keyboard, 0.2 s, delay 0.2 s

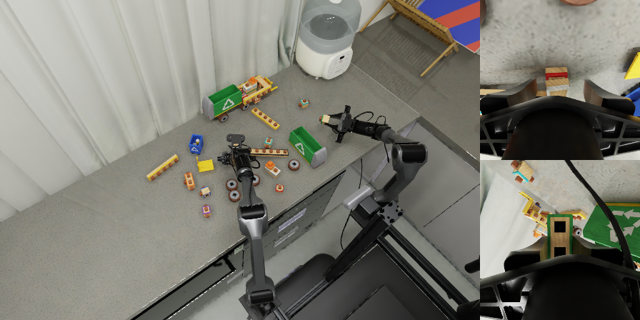R 392 1174 925, -78 40 48, -27 48 -83, 31. L -23 1266 784, -8 86 51, -100 -7 -3, 66. Camera 1302, 0 85 52, 100 0 0

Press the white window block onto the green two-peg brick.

R> x31 L> d7 r27 s8 i1 e4 l1 z18
